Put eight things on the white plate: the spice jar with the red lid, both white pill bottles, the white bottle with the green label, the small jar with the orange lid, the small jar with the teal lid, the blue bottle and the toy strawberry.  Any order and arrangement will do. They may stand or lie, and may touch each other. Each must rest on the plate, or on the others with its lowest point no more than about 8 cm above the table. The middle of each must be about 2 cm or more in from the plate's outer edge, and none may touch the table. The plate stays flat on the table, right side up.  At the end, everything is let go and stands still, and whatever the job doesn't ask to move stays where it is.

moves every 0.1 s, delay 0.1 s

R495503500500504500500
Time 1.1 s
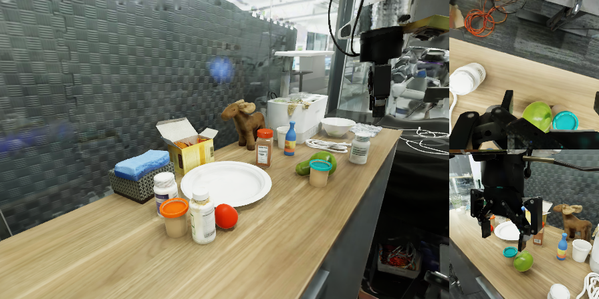C522 R584536376509599491454496411083e634437281

R491506499501508501500
R480514498502521501500
R470520498503532502500
R464525498504542502500
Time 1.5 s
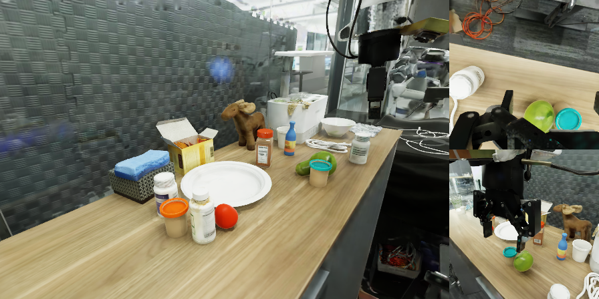C522 R582538376508599490444496417083e633437282

R463526499504547502500
R465526499505550502500
R467524500506551501500
R467524499506552501500
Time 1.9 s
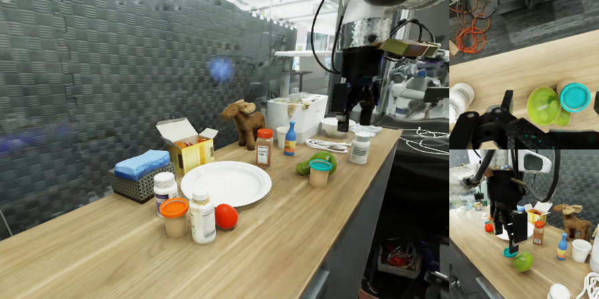C522 R571545375503600492413498451083e629437284

R467523499506552501500
R468523499505547500500
R469523499504543500500
R477519501503531500500
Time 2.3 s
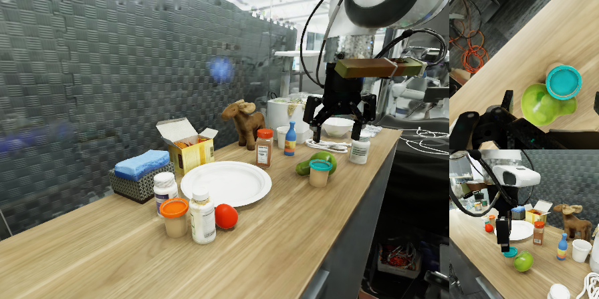C522 R561551374500600497400500499083e625438287

R483514502503521500500
R491508503502512500500
R496503504502507500500
R499500504501504500500
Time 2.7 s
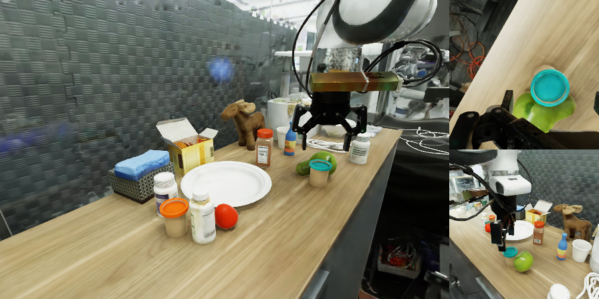C522 R556556373500600499402501519083e622438289

R499500504
R499500504
R499500504
R499500504
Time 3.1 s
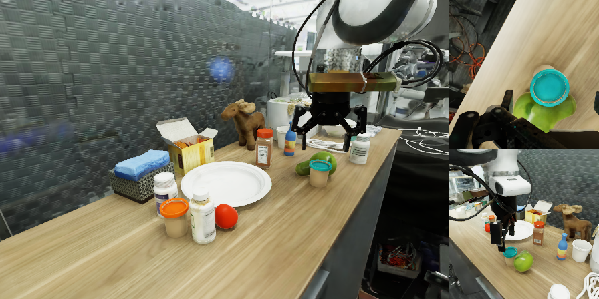C522 R556556373500600499402501521083e622438289

R499500503
R499500502
hold
hold
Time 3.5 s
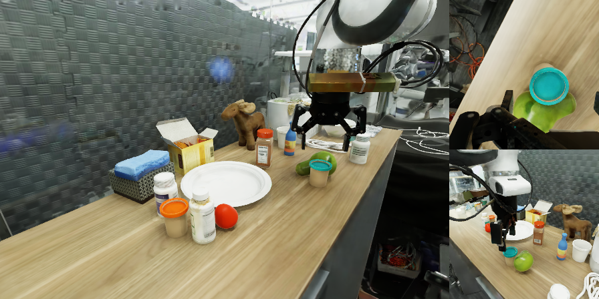C522 R556556374500600499402500522083e622438289

hold
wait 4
R501505500
R501510501
R500518502
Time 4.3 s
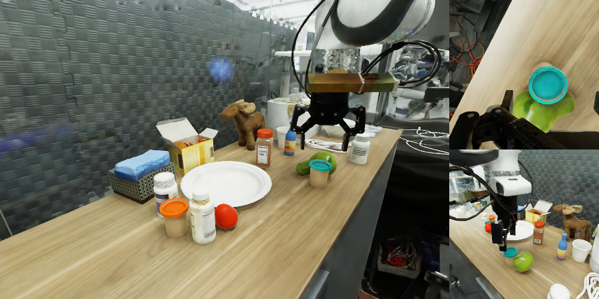C522 R556556374500600500402500522083e621438290

R500525502
R500528501
R501529500
R502523498500500501460
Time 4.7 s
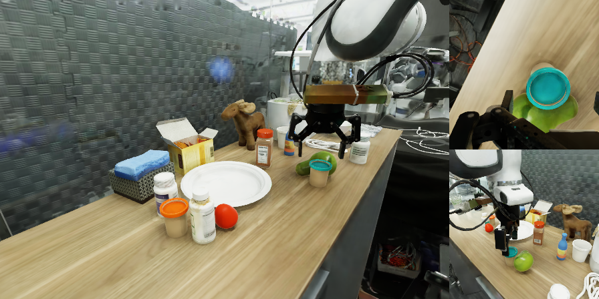C522 R555562376501600500402501522083e618439293

R502517497500500501460
R503510496500500501460
R503504495500500501460
R503501495500500501460
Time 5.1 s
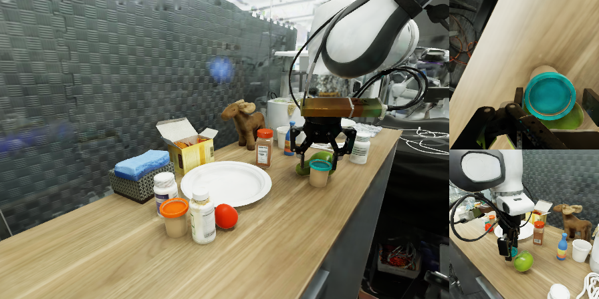C522 R555567376501600499402501522059e616440296

R503500494501500501460
R502496492500499501460
R500492490500499501460
R492482486500496501460
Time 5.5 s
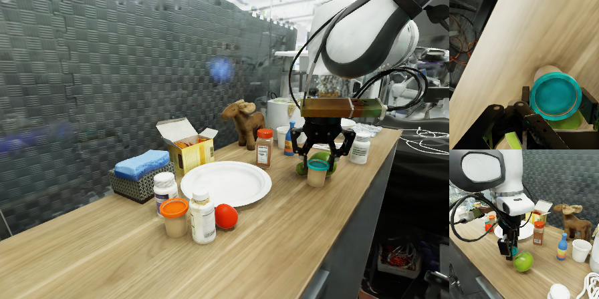C522 R555567376501600500402501522050e616440296

R485472482500493501490
R471459484500486501490
R460450488499480500490
R446449496499471500490
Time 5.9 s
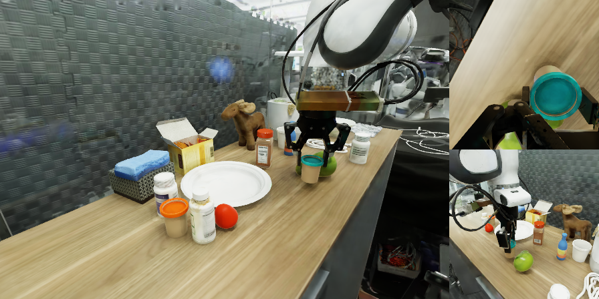C522 R548562374500600501401500515050e616439294

R435453503499465499490
R426466507498460499490
R420479511497458498490
R417497515497457497490
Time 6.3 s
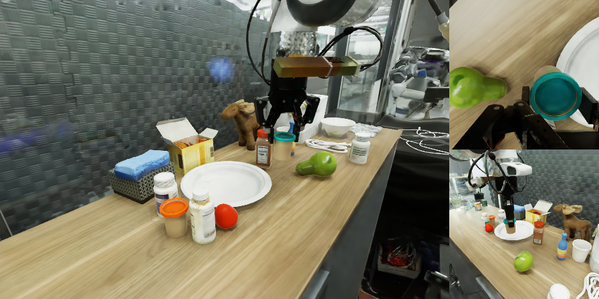C522 R529547375498600503402499481050e611441295

R415509518497458497490
R423522519497462497490
R431530520497467497490
R447532519498474497490
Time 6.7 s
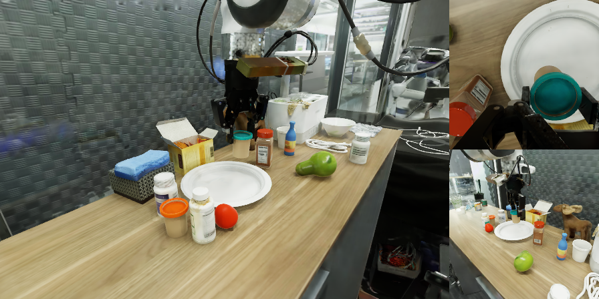C522 R506549379498600502416499445050e597448305

R460531517498479497490
R473525513499484497490
R481519509499488498490
R487512506499492498490
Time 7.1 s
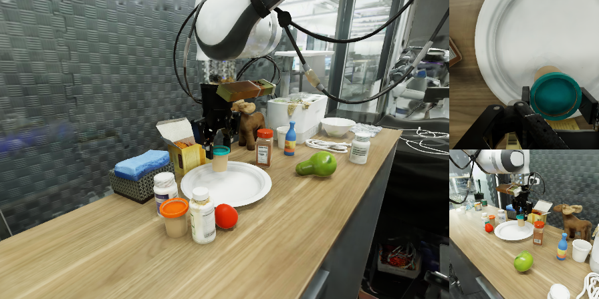C522 R494560384499600501428500431050e587458314

R490507503499494498490
R493504501499495498490
R495502500499495498490
R497501498499496498490
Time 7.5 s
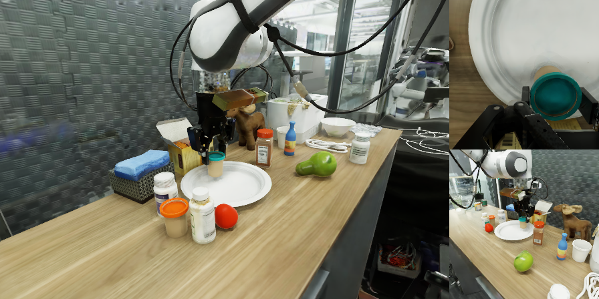C522 R491564386499600500430499429050e584462317

R498500498499496498490
R499498497500496498490
R499497497500496498490
R499496496500496498490
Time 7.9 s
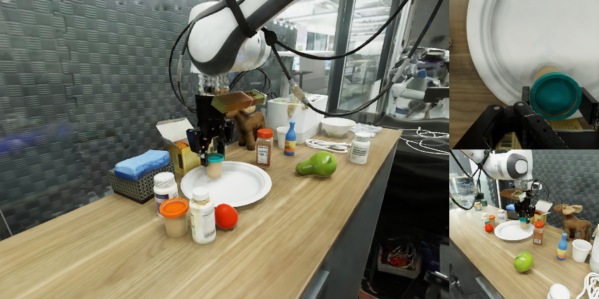C522 R491565387499600500430500429050e583463317

R499496496499497499490
R499496496499497499490
R500497496499497498490
R500498497
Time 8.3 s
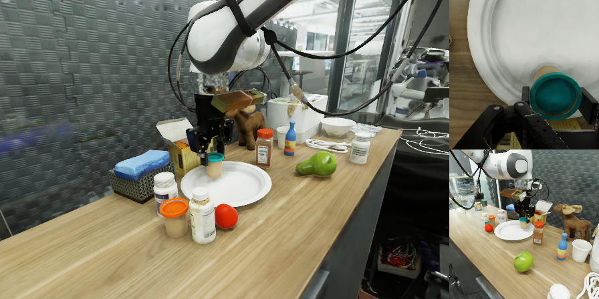C522 R491565387499600500431500427050e583463317

hold
hold
R501501501
hold
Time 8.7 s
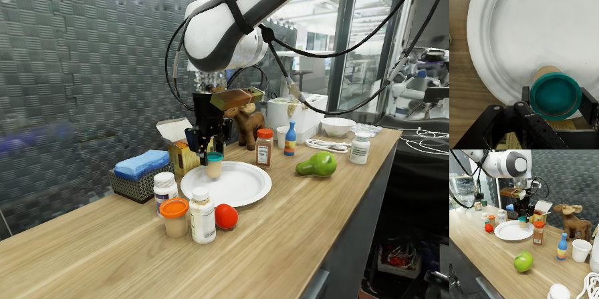C522 R491564386501600500433500426050e582463317

hold
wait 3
R498503501
R496507503
R496508504
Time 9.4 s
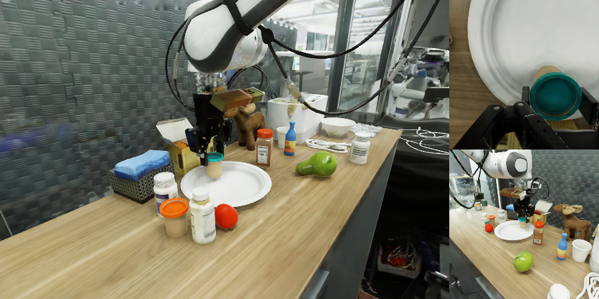C522 R491565386501600500432501426050e582464317

R496509504
R496506503500500501515
R497504503500500501515
R498497502500500501515
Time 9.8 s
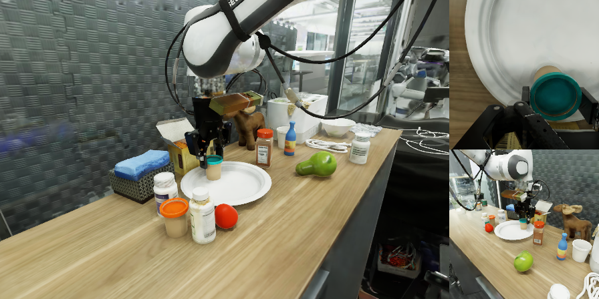C522 R490567387501600500432500426053e581465318

R499492501500500501509
R502481494
R504471486
R506462466500500500491
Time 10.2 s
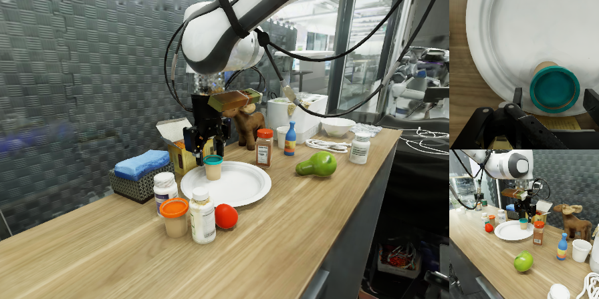C522 R489564387500600500432500426065e581464317

R506456448500500500491
R507460427500501500493
R509467413
R512478406
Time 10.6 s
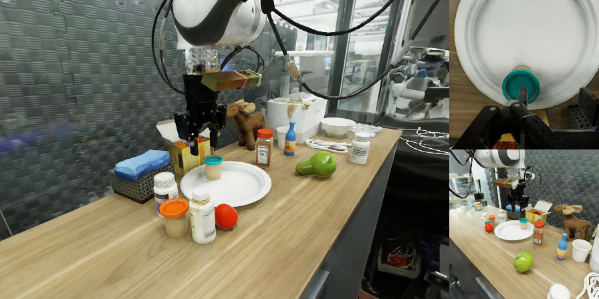C522 R486553375500600500434499425056e584458311

R514486406
R516495415
R516500425501503500500
R514503441502503501500
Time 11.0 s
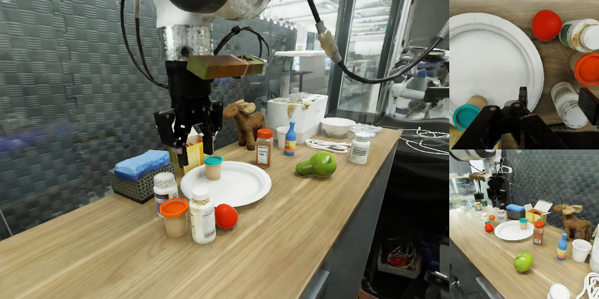C522 R486547348502600498434500425056e590450300

R512504454502503502500
R510504469502503503500
R509504480502503503500
R508503489502503503500
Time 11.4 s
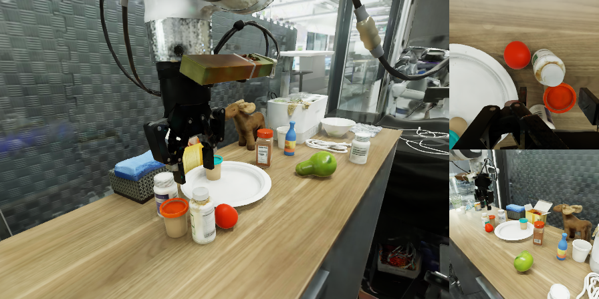C522 R487548335503600498434500425056e593447295

R507502493502502503500
R506502495502502503500
R506501495502502503500
R506501495502502503500
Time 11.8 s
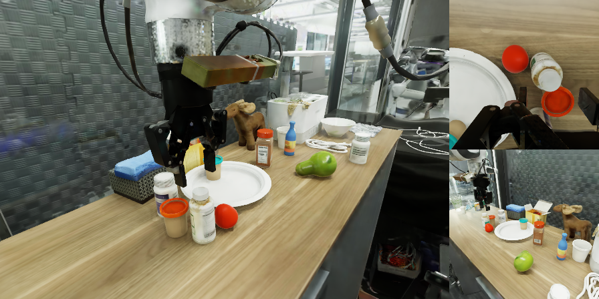C522 R487548334502600498434500425056e594446294

R506501495502502503500
R507502495
R507503497
R506503499
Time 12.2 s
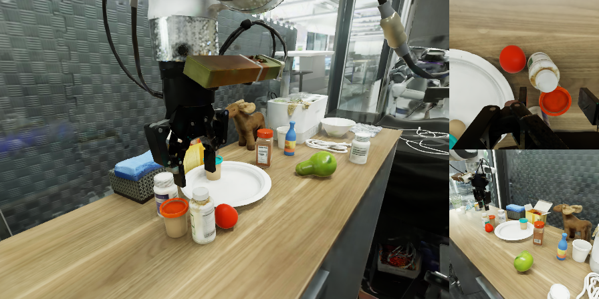C522 R487548332500600500433499426056e595445293

R504503502
R501502503
R499501503
R498500502
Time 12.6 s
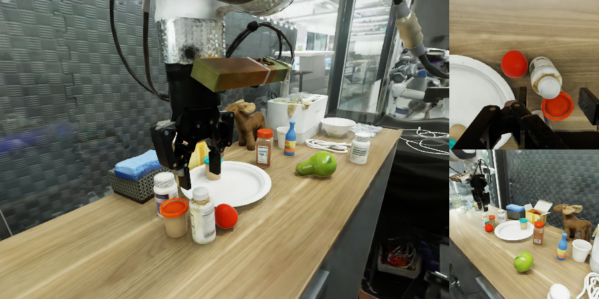C522 R489548332499600500432499427056e597445293

R498500502
R497500501
R497500501
R497500501
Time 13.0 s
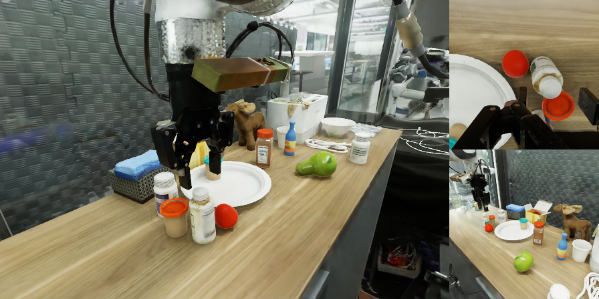C522 R489548332500600500432500426056e597445293

R497500501
R497500501
R497500501
R498500501
R498501501
R498501501
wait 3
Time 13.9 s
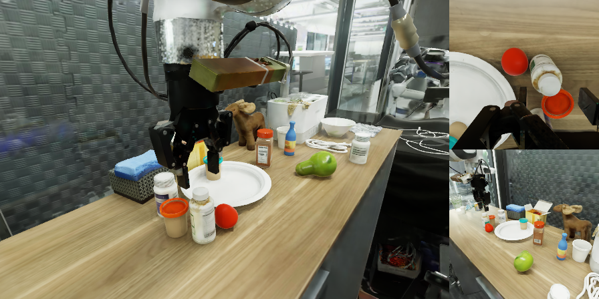C522 R488548332499600500432500426056e596445293

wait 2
R502500499
R502505499
R501511499
R501518499
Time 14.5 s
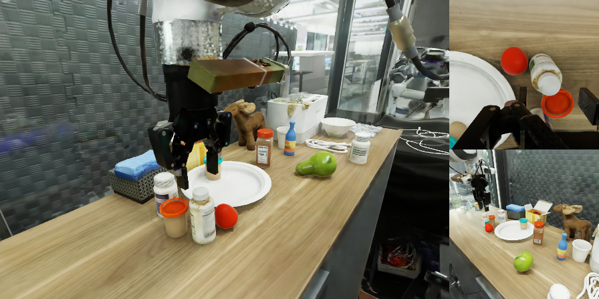C522 R488549333500600500432500426056e596445293

R500523499
R499522500500500500460
R499520500500500501460
R499513499501500501460
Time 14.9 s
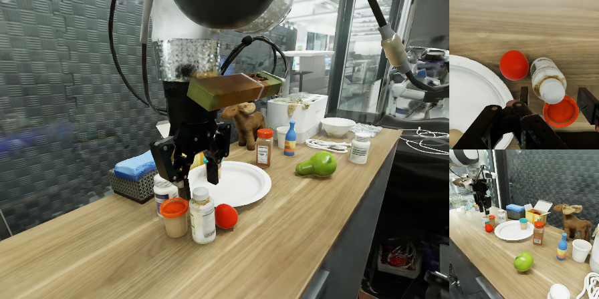C522 R488554332501600499432500426049e594446295

R500507499501500502460
R501502499501500502464
R502500498501500502473
R503495495501500502474
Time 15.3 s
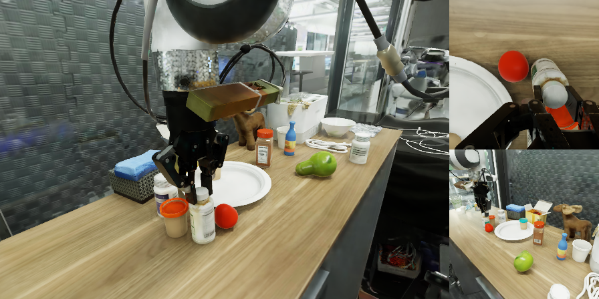C522 R488556333502600499432501426027e593447295

R504490492501500502474
R506476485
R507463478
R510453482
R513448488
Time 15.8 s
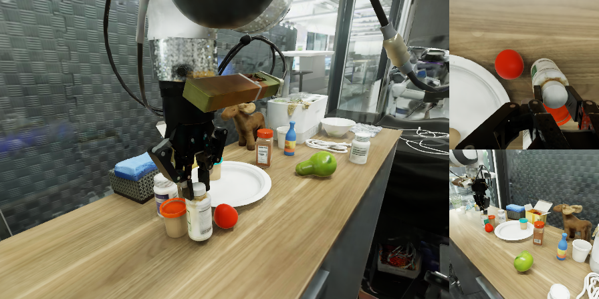C522 R487551331500600500433500426027e594446294

R513453510
R511460528
R507475554
R503488572
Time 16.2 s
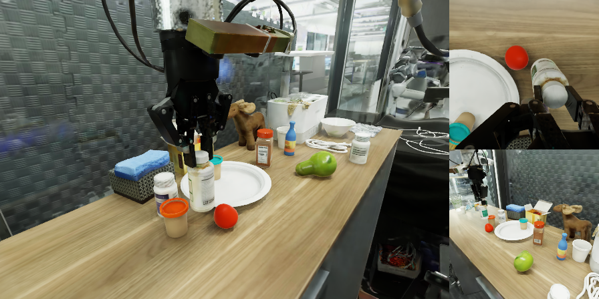C522 R489538334500600502431501427027e599444292

R498505580497498499490
R492518581497498499490
R486528569497497499490
R483533557497497499490
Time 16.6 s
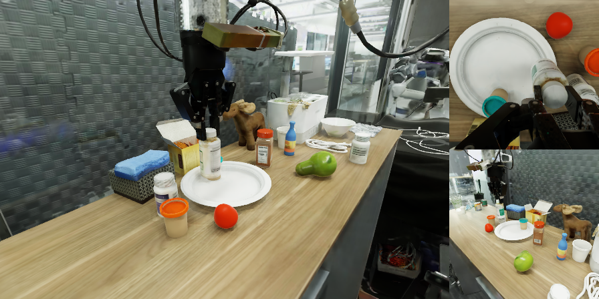C522 R491538358500600502430502428027e595447299

R482530541498497500490
R483526530498497500490
R485519520499497501490
R487514514499497501490
